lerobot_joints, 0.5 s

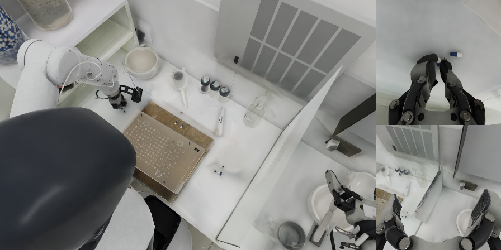R joints -59 -23 119 -102 0 -13 72, 460 -438 474, 88 39 -26, 40 -92 -3, 120. L joints 143 72 -79 -90 -15 -27 -4, 390 402 14, 0 0 -100, -82 -57 0, 4. Camera 143 -190 999, 33 24 -91, 59 -81 0
{"right_j1.pos": -59.2, "right_j2.pos": -23.0, "right_j3.pos": 119.5, "right_j4.pos": -101.8, "right_j5.pos": -0.2, "right_j6.pos": -12.9, "right_j7.pos": 72.4, "right_grip.pos": 100, "left_j1.pos": 142.8, "left_j2.pos": 72.5, "left_j3.pos": -79.2, "left_j4.pos": -90.3, "left_j5.pos": -15.0, "left_j6.pos": -27.3, "left_j7.pos": -4.1, "left_grip.pos": 4}

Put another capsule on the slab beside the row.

{"right_j1.pos": -59.2, "right_j2.pos": -23.0, "right_j3.pos": 119.5, "right_j4.pos": -101.8, "right_j5.pos": -0.2, "right_j6.pos": -12.9, "right_j7.pos": 72.4, "right_grip.pos": 100, "left_j1.pos": 141.5, "left_j2.pos": 72.6, "left_j3.pos": -79.1, "left_j4.pos": -91.1, "left_j5.pos": -15.1, "left_j6.pos": -27.7, "left_j7.pos": -4.3, "left_grip.pos": 0}
